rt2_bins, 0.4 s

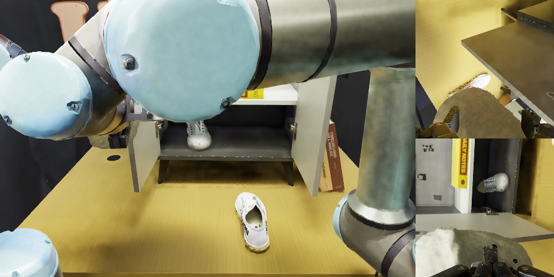R 165 191 416, 92 9 -37, -37 -4 -93, 0. L 235 309 403, 40 -60 -69, 82 -10 56, 70. Camera -361 7 591, 92 5 -40, 4 -100 -2

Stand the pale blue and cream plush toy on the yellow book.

0 127 120 134 128 128 128 255 128 119 135 126 129 126 50
